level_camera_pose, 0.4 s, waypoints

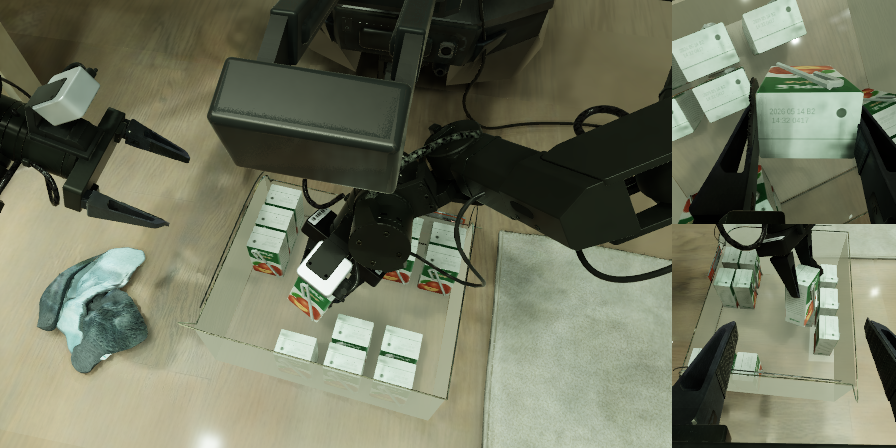R -181 445 315, 90 39 -17, -19 -1 -98, 80. L -16 586 270, -42 88 -24, -78 -21 58, 50. Camera 768, 0 86 52, 100 0 0
R455611329590539483481499402080 L496646318458588476422479558050

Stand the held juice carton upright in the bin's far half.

R454612329590541483481500402080 L490652318493595469404501527035
